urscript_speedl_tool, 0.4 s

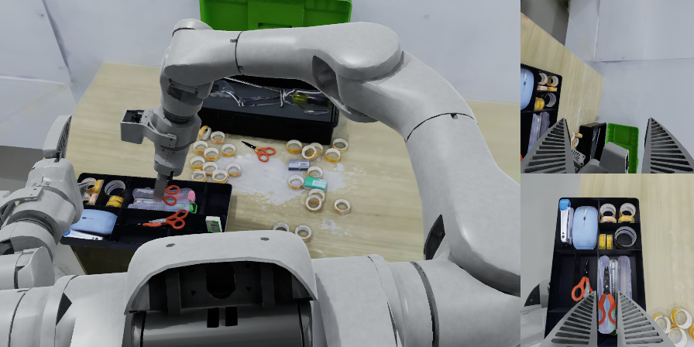R -214 820 660, -28 96 3, 10 0 100, 28. L -326 626 586, -10 36 93, -5 -93 35, 119. Camera 903, 0 76 65, 100 0 0

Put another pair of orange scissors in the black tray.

speedl(in_tool([-0.002, 0.001, 0.005, 0.00, 0.00, 0.00]), a=5) # right
rq_move(203) # right
speedl(in_tool([0.000, 0.000, 0.000, 0.00, 0.00, 0.00]), a=5) # left
rq_move(2) # left
